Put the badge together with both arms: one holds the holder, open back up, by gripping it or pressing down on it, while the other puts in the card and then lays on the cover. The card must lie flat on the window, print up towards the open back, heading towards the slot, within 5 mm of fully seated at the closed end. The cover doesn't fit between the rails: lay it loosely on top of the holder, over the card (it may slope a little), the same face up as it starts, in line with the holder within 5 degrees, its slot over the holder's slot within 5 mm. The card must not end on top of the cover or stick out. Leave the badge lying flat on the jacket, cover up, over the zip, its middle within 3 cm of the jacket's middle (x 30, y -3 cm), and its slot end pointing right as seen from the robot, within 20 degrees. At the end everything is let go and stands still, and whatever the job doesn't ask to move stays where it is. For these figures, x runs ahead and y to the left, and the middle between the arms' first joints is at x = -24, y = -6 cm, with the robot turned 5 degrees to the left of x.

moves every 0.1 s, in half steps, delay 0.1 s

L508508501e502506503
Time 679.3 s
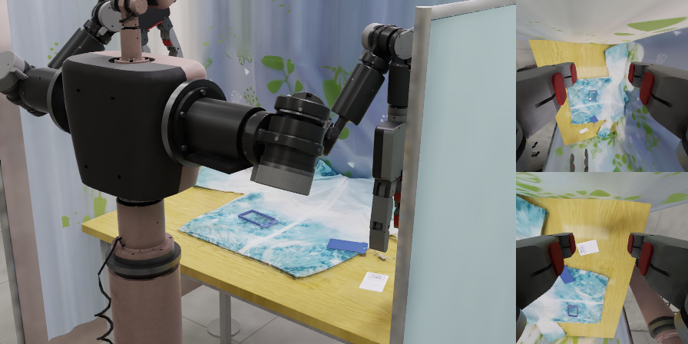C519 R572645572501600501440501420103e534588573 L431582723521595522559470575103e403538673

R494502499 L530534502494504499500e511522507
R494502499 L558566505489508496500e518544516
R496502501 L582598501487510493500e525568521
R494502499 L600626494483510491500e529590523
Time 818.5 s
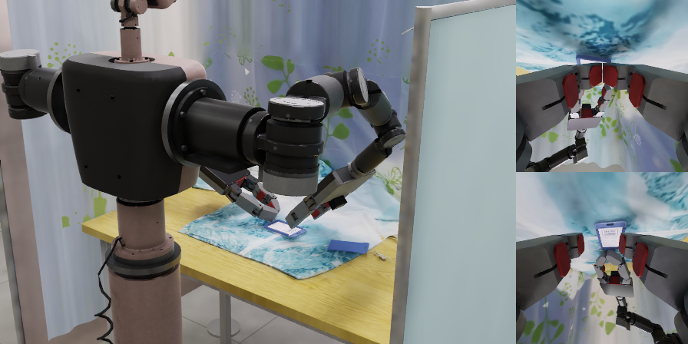C519 R531672662455571555423500436072e546562570 L514677678576550459548500588003e396590689

hold
hold
hold
hold
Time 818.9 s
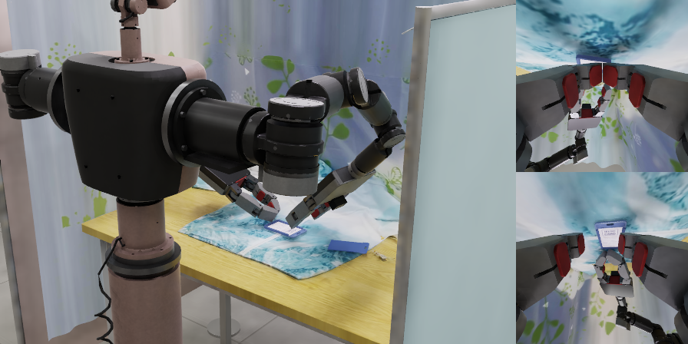C519 R531672662455571555423500436071e546562570 L514677678576550459548500588003e396590689

hold
hold
hold
hold
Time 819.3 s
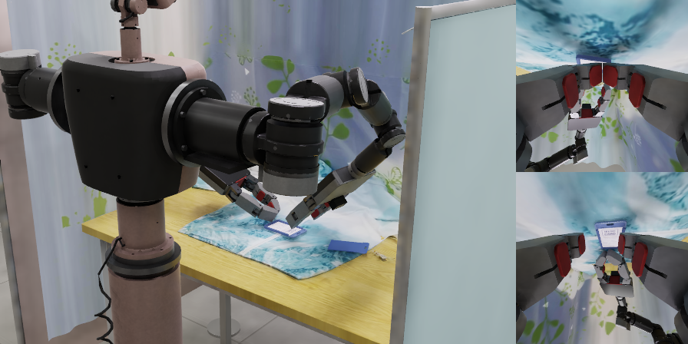C519 R531672662455571555423500436072e546562570 L514677678576550459548500588003e396590689

hold
hold
hold
hold
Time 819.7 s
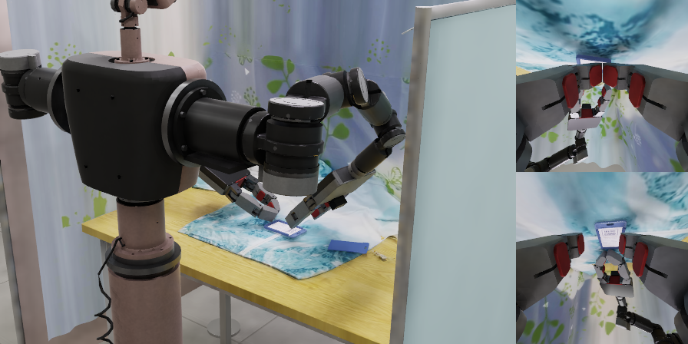C519 R531672662455571555423500436073e546562570 L514677678576550459548500588003e396590689

hold
hold
hold
hold
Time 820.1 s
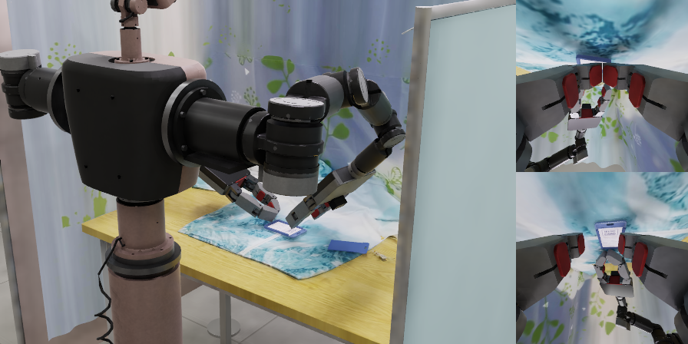C519 R531672662455571555423500436071e546562570 L514677678576550459548500588003e396590689

hold
hold
hold
hold
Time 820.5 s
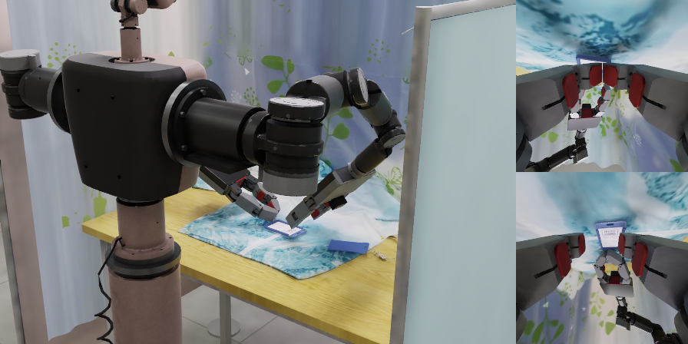C519 R531672662455571555423500436073e546562570 L514677678576550459548500588003e396590689

hold
hold
hold
hold
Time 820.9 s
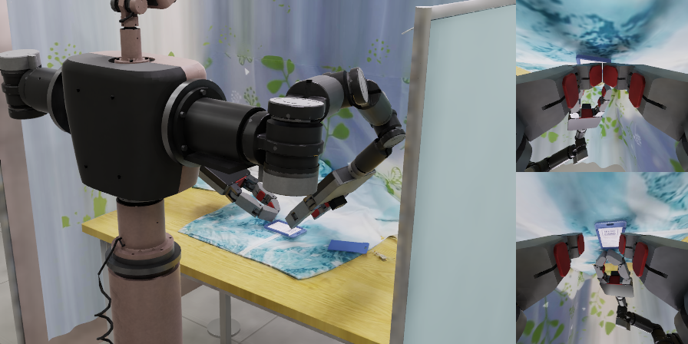C519 R531672662455571555423500436072e546562570 L514677678576550459548500588003e396590689

hold
hold
hold
hold
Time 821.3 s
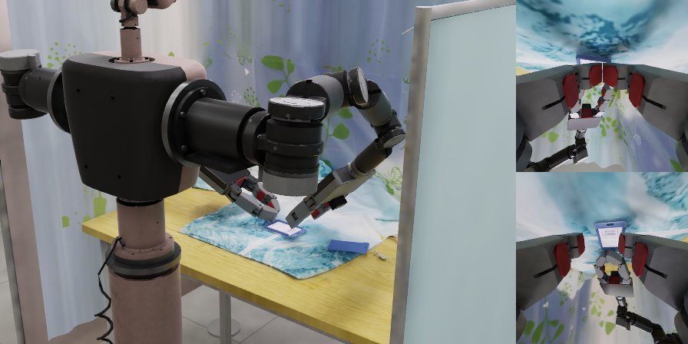C519 R531672662455571555423500436071e546562570 L514677678576550459548500588003e396590689

hold
hold
hold
hold
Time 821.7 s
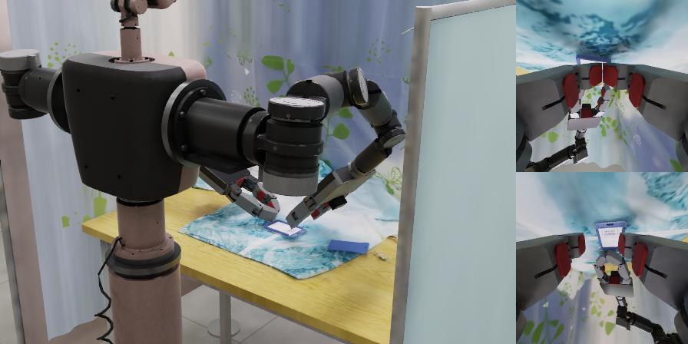C519 R531672662455571555423500436072e546562570 L514677678576550459548500588003e396590689

hold
hold
hold
hold
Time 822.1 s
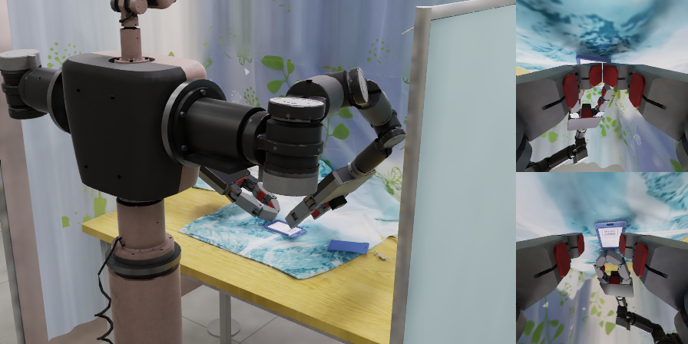C519 R531672662455571555423500436073e546562570 L514677678576550459548500588003e396590689

hold
hold
hold
hold
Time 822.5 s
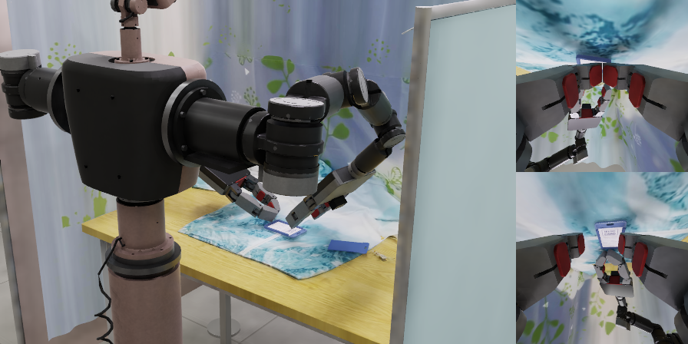C519 R531672662455571555423500436071e546562570 L514677678576550459548500588003e396590689

hold
hold
hold
hold
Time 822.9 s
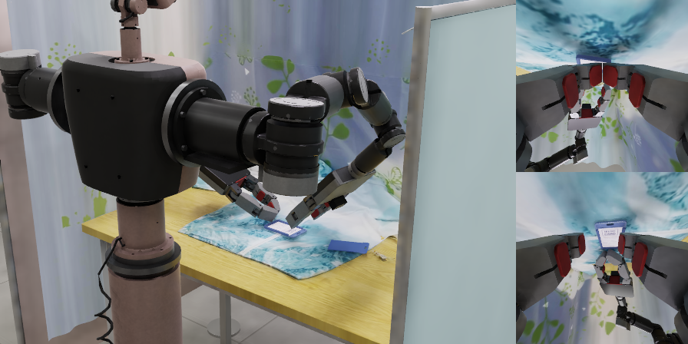C519 R531672662455571555423500436072e546562570 L514677678576550459548500588003e396590689

hold
hold
hold
hold
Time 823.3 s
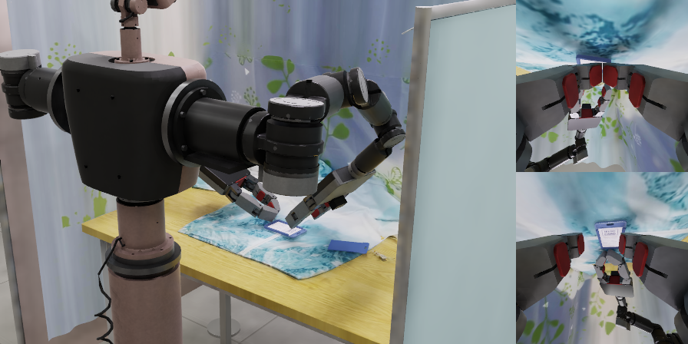C519 R531672662455571555423500436073e546562570 L514677678576550459548500588003e396590689

hold
hold
hold
hold
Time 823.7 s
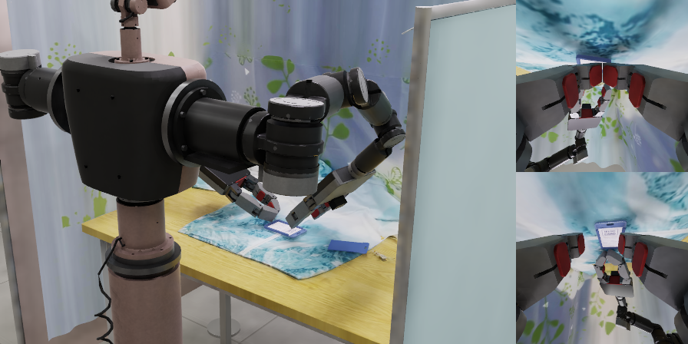C519 R531672662455571555423500436071e546562570 L514677678576550459548500588003e397590689

L497500500e502498499
L493502498498500501500e508492497
L490500497e514488492
L494494499e518484488
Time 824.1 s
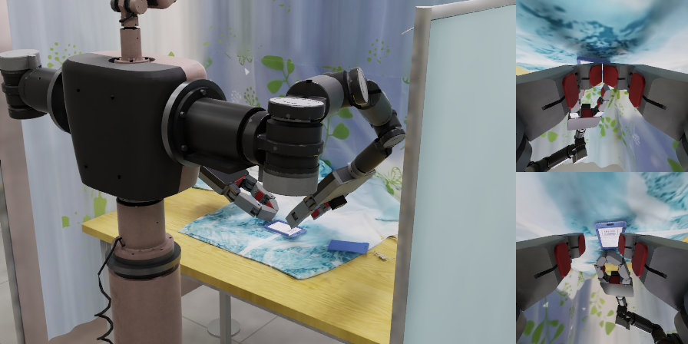C519 R531672662455571555423500436072e546562570 L512678679576550459547501588003e397589689

L498490504e520484487
L505484506e517484486
L505488506502500499500e513488490
L502494503e506492495
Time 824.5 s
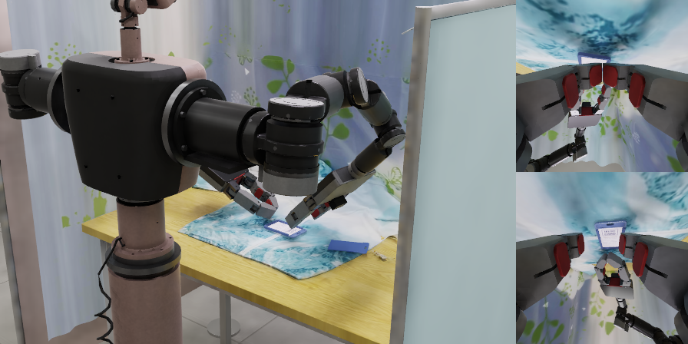C519 R531672662455571555423500436073e546562570 L512675679576550459547501588003e400587687

hold
hold
hold
hold
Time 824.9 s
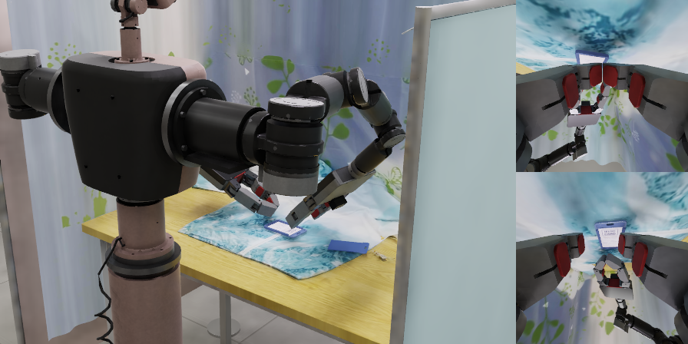C519 R531672662455571555423500436070e546562570 L513674680576550459547500588003e401586686

hold
hold
hold
hold
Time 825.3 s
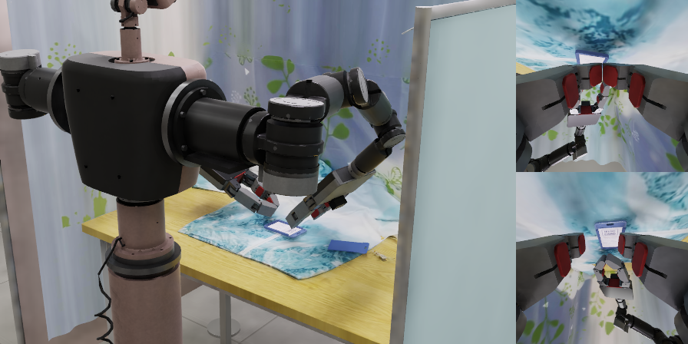C519 R531672662455571555423500436072e546562570 L513674680576550459547500588003e401586686

hold
hold
hold
hold
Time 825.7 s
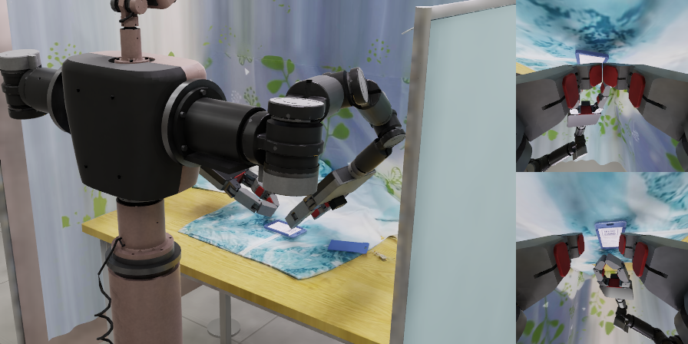C519 R531672662455571555423500436073e546562570 L513674680576550459547500588003e401586686

hold
hold
hold
hold
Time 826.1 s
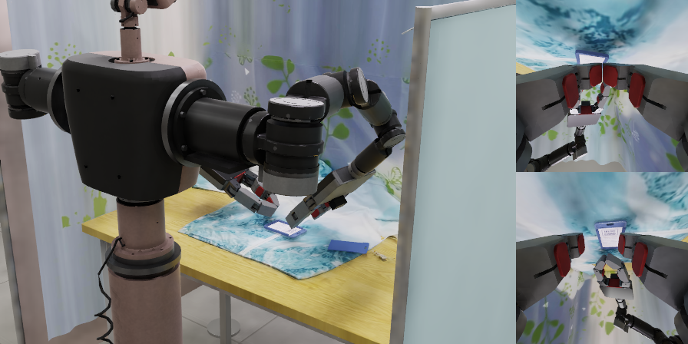C519 R531672662455571555423500436071e546562570 L513674680576550459547500588003e401586686

hold
hold
hold
hold
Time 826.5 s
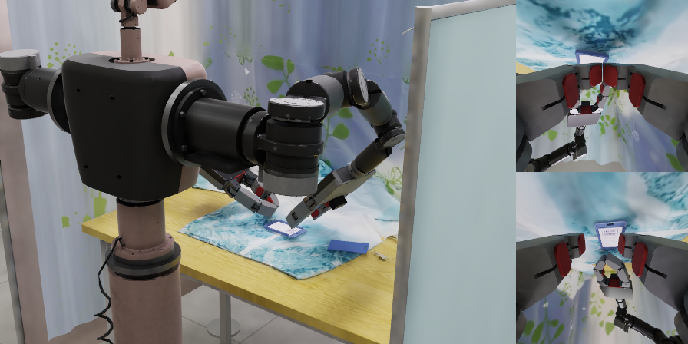C519 R531672662455571555423500436072e546562570 L513674680576550459547500588003e401586686

hold
hold
hold
hold
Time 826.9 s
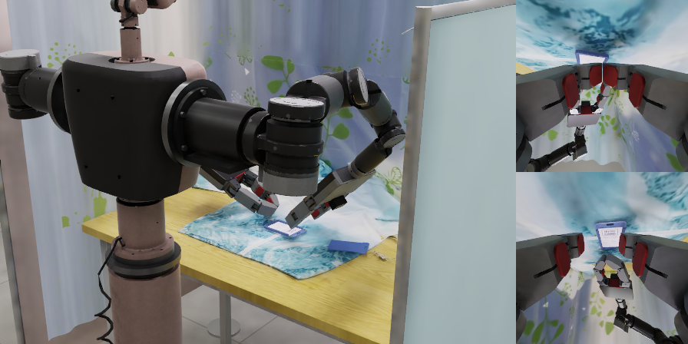C519 R531672662455571555423500436072e546562570 L513674680576550459547500588003e401586686

hold
R491502505503496500512
R481504508505494503508
R478504507504494505500
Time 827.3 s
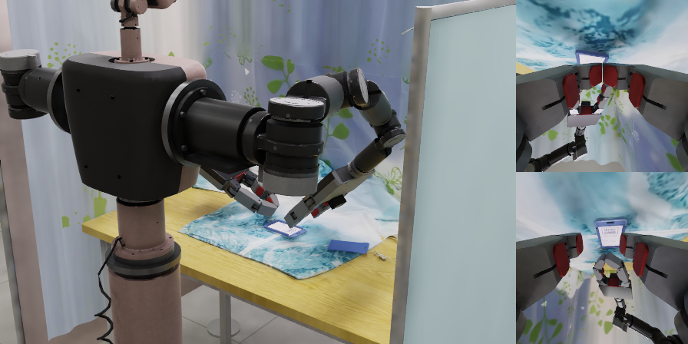C519 R529672663454570555424501435079e546563570 L513674680576550459547500588003e401586686

R481506508504496505500
R482504509504496505500
R484504505502496503500
R487504506502496503500
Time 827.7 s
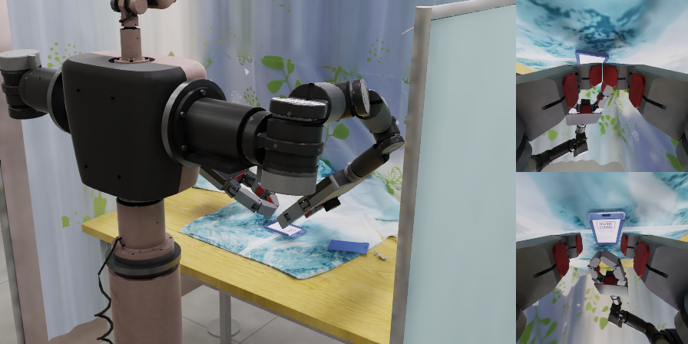C519 R525673665450567555427501432080e547568570 L513674680576550459547500588003e401586686

R488504504
R491506505501498502500
R491506505
R491506502501498502500
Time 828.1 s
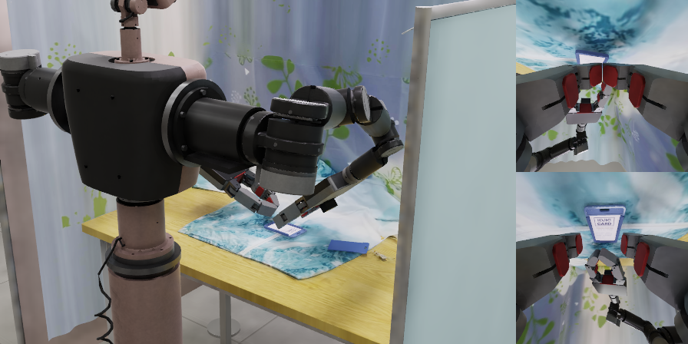C519 R522674666447565555428500431081e548571570 L513674680576550459547500588003e401586686

R492506503
R492506503501498502500
R494504502
R496504501
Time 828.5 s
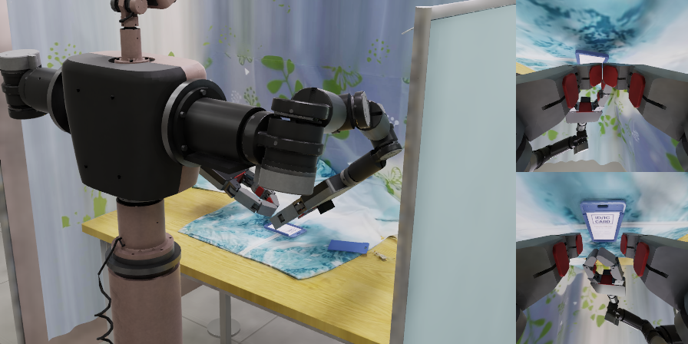C519 R520674667446564555429500430080e548574570 L513674680576550459547500588003e401586686

R494504502501498502500
R494504502
R496504501
R496502501
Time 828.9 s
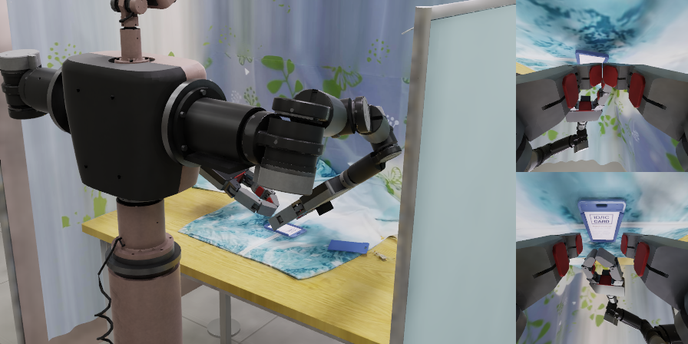C519 R519675667445563555430500429081e548576570 L513674680576550459547500588003e401586686

R497502502
R498504501501500502500
R496504501
R496502501
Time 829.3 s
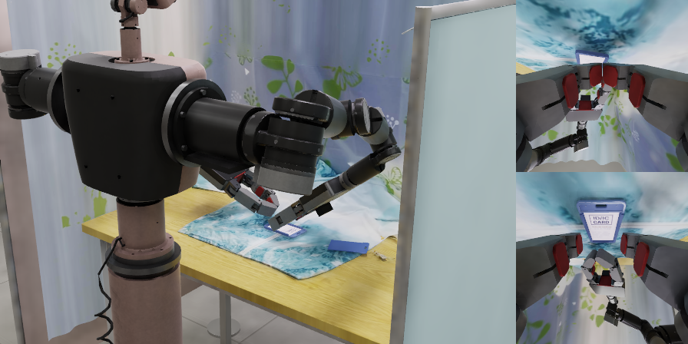C519 R519676667445563555429500429080e548578570 L513674680576550459547500588003e401586686

R496502501501498502500
R497502502
R498504501
R497502502
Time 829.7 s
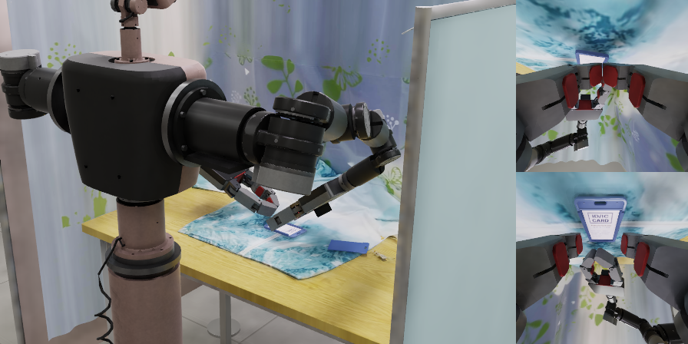C519 R518676668444562555430500428081e549579569 L513674680576550459547500588003e401586686

hold
hold
hold
hold
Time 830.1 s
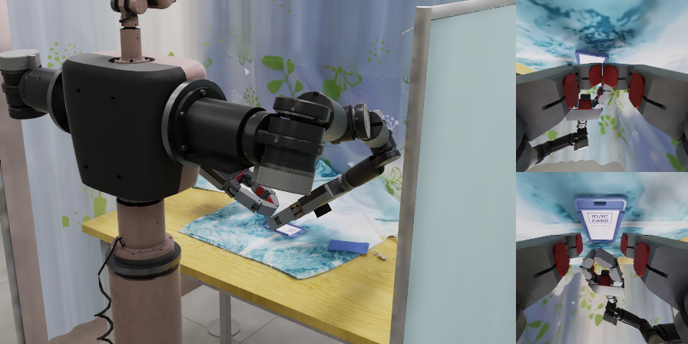C519 R518676668444562555430500428080e549580569 L513674680576550459547500588003e401586686

hold
hold
hold
hold
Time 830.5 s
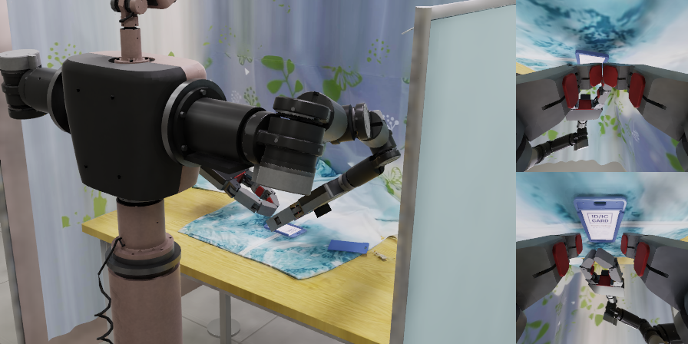C519 R518676668444562555430500429081e549580569 L513674680576550459547500588003e401586686

hold
hold
hold
hold
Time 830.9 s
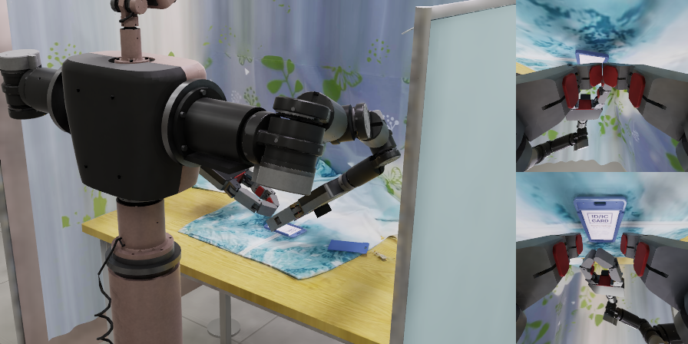C519 R518676668444562555430500429080e549580569 L513674680576550459547500588003e401586686

hold
hold
hold
hold
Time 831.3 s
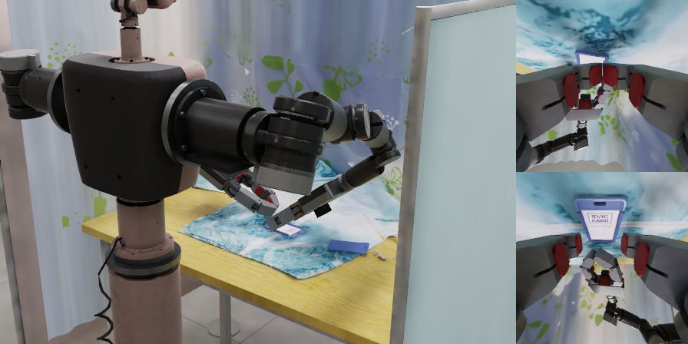C519 R518676668444562555430500429081e549580569 L513674680576550459547500588003e401586686

hold
hold
hold
hold
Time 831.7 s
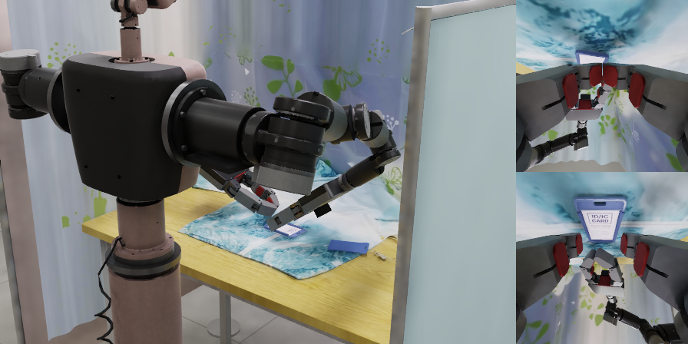C519 R518676668444562555430500429080e549580569 L513674680576550459547500588003e401586686

hold
hold
hold
hold
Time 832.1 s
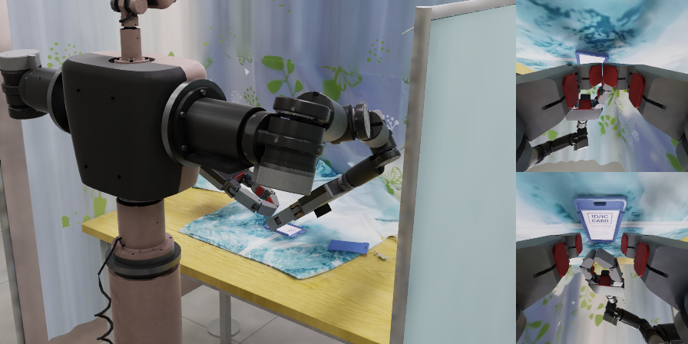C519 R518676668444562555430500429081e549580569 L513674680576550459547500588003e401586686

hold
hold
hold
hold
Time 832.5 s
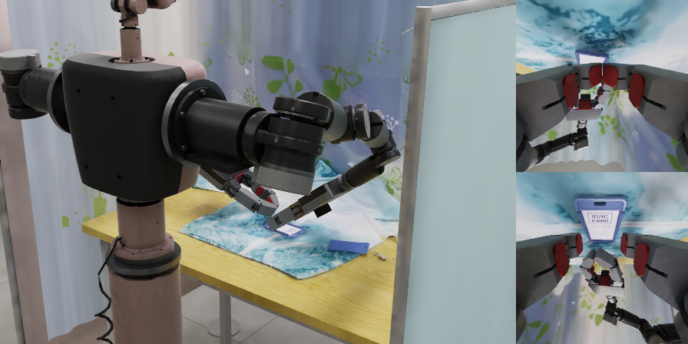C519 R518676668444562555430500429080e549580569 L513674680576550459547500588003e401586686

hold
hold
hold
hold
